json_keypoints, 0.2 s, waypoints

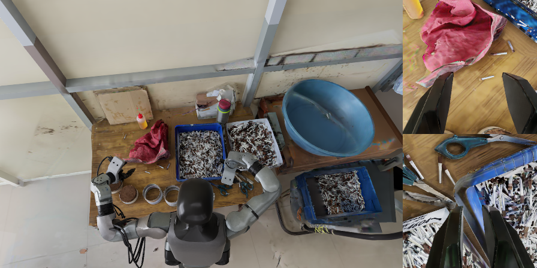R 273 -130 95, 2 4 -100, 27 96 4, 16. L 250 325 143, 68 -45 -57, -54 -84 1, 47. Camera -121 1 1166, 48 1 -88, 5 -100 2
{"right": {"points": [270.5, -134.6, 215.2, 267.9, -147.5, 94.6, 277.4, -113.1, 96.0]}, "left": {"points": [168.0, 378.8, 211.9, 232.0, 296.9, 143.3, 268.2, 353.1, 142.5]}}

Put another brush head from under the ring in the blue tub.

{"right": {"points": [257.8, -166.5, 212.1, 254.9, -177.9, 91.3, 264.1, -143.1, 93.2]}, "left": {"points": [168.0, 378.7, 211.6, 231.9, 296.4, 143.2, 268.4, 353.0, 142.4]}}
